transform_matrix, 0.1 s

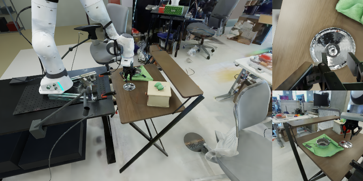R 481 -23 65, -2 1 -100, 92 39 -1, 38. Camera 352 -908 733, 16 74 -66, 98 -21 0
matrix: -0.393 0.919 -0.017 0.481 0.919 0.394 0.007 -0.023 0.013 -0.013 -1.000 0.065; gripper: 0.038

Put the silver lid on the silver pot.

matrix: -0.383 0.924 -0.004 0.483 0.924 0.383 0.008 -0.030 0.009 -0.001 -1.000 0.067
